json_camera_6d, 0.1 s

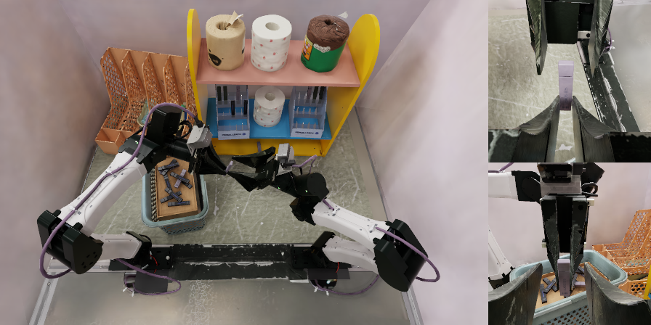R -24 8 708, -86 -42 -30, 21 -81 54, 46. L -58 18 739, 95 30 9, -20 81 -55, 12. Camera 951, 3 -51 -86
{"right": {"position": [-0.024, 0.008, 0.708], "rotation": [0.467, -0.405, -0.786, 0.207, -0.814, 0.543], "gripper": 0.046}, "left": {"position": [-0.058, 0.018, 0.739], "rotation": [0.241, -0.507, -0.827, -0.197, 0.809, -0.553], "gripper": 0.012}}

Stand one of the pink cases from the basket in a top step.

{"right": {"position": [-0.029, 0.007, 0.711], "rotation": [0.457, -0.416, -0.787, 0.211, -0.808, 0.550], "gripper": 0.046}, "left": {"position": [-0.058, 0.018, 0.739], "rotation": [0.241, -0.508, -0.827, -0.197, 0.809, -0.555], "gripper": 0.000}}
